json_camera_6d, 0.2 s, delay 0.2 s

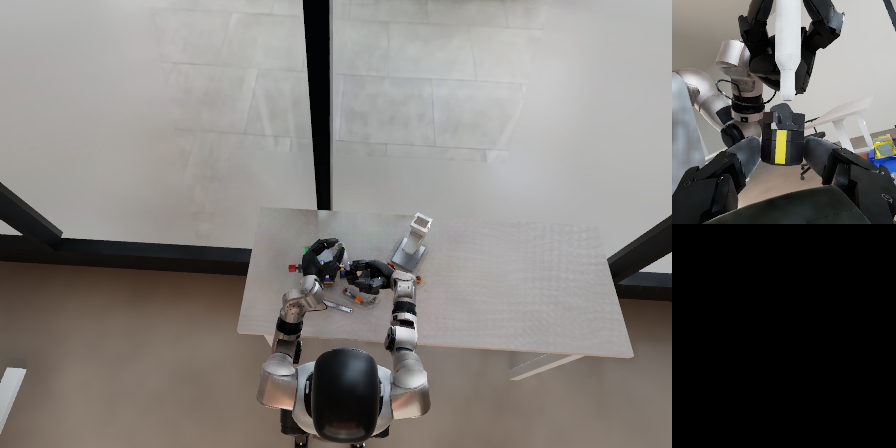R 48 156 1151, -88 14 -46, -46 -53 71, 33, tips -12 62 129, -13 103 126, -47 42 59. L 8 59 1060, 81 -59 2, -40 -52 76, 25, tips 6 68 124, 7 100 131, 45 42 56. Camera 1254, 1 -48 -88
{"right": {"position": [0.048, 0.156, 1.151], "rotation": [0.143, -0.836, -0.529, -0.460, -0.530, 0.713], "gripper": 0.033, "thumb": [-0.012, 0.062, 0.129], "index": [-0.013, 0.103, 0.126], "middle": [-0.047, 0.042, 0.059]}, "left": {"position": [0.008, 0.059, 1.060], "rotation": [0.434, 0.618, 0.655, -0.401, -0.519, 0.755], "gripper": 0.025, "thumb": [0.006, 0.068, 0.124], "index": [0.007, 0.100, 0.131], "middle": [0.045, 0.042, 0.056]}}

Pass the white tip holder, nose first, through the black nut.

{"right": {"position": [0.048, 0.156, 1.151], "rotation": [0.143, -0.836, -0.530, -0.460, -0.530, 0.712], "gripper": 0.018, "thumb": [-0.012, 0.062, 0.129], "index": [-0.013, 0.103, 0.126], "middle": [-0.047, 0.042, 0.059]}, "left": {"position": [0.016, 0.076, 1.077], "rotation": [0.437, 0.638, 0.634, -0.391, -0.500, 0.773], "gripper": 0.011, "thumb": [0.006, 0.068, 0.124], "index": [0.008, 0.100, 0.131], "middle": [0.045, 0.042, 0.056]}}
